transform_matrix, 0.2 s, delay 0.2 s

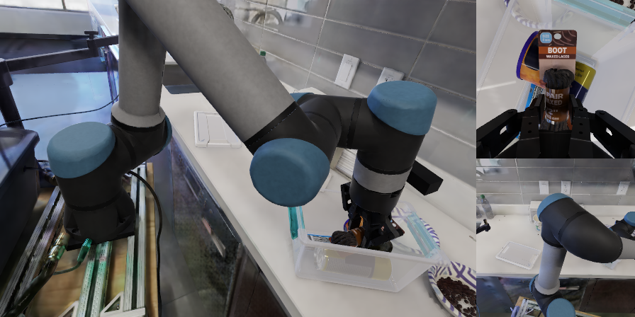R 485 -303 105, 26 -3 -97, -10 -100 0, 31. Camera 87 -486 478, 39 73 -57, 91 -39 12
matrix: 0.960 -0.099 0.261 0.485 -0.096 -0.995 -0.026 -0.303 0.262 0.000 -0.965 0.105; gripper: 0.031

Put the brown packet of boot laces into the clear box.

matrix: 0.960 -0.100 0.260 0.485 -0.096 -0.995 -0.026 -0.303 0.262 0.000 -0.965 0.107; gripper: 0.048
